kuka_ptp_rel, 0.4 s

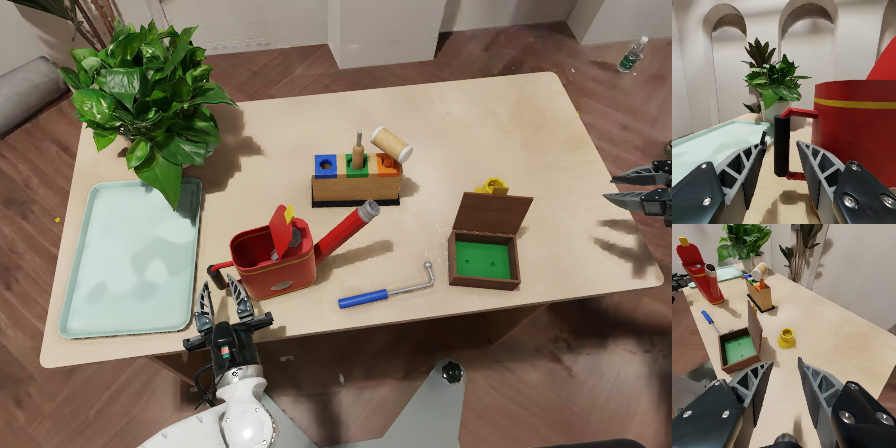R joints -45 -14 38 -58 47 1 70, 461 -447 191, 46 62 -64, 80 -60 -1, 30. L joints 79 -40 -13 -99 -26 -36 78, 393 245 80, 97 23 -1, 23 -97 2, 35. Camera 93 63 817, 48 -4 -88, -8 -100 0

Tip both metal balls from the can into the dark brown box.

R: GRIP(30.6)
L: PTP_REL {A1 2.89, A2 -1.45, A3 -5.99, A4 1.66, A5 -0.58, A6 1.41, A7 -4.52}
L: GRIP(35.4)
